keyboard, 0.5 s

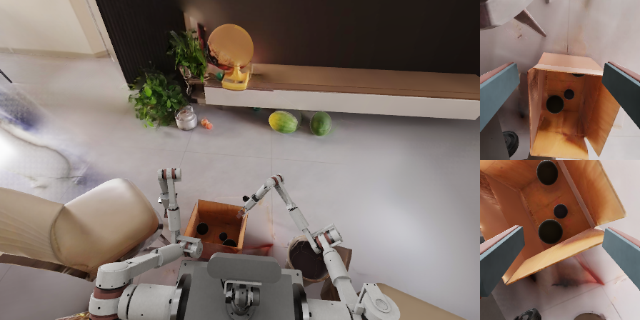R 43 1145 626, -40 92 -1, 59 26 76, 77. L -327 1066 586, -3 100 0, 5 0 100, 78. Camera 1478, 2 74 67, 100 -3 0

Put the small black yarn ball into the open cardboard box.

esc
